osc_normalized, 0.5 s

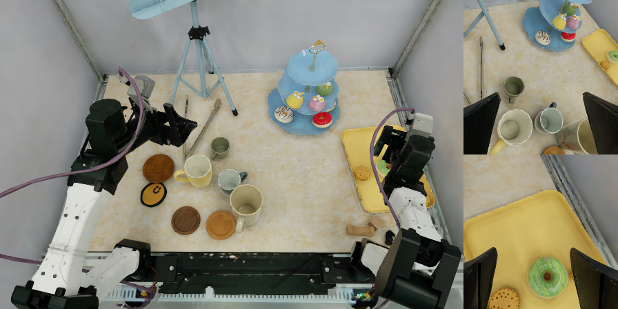R 333 -436 139, 88 -34 -34, -35 -94 2, 76. L 290 165 325, 75 -62 -25, -52 -77 37, 89. Camera -160 12 950, 49 4 -87, 1 -100 -4

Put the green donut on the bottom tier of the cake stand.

[-0.050, -0.040, -0.065, 0.061, 0.113, -0.273, -0.71, 0.000, 0.000, 0.000, 0.000, 0.000, 0.000, -0.99]
